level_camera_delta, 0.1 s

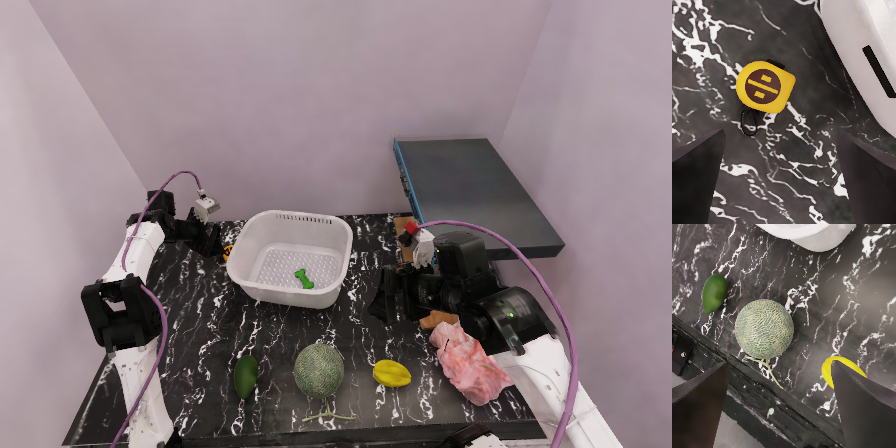R 83 549 304, -61 60 52, 79 41 46, 76. L -400 731 618, 48 70 53, 76 -2 -65, 81. Camera 856, -2 73 69, 100 3 0

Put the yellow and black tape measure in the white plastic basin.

R500500500500500500501 L495502508507511499501
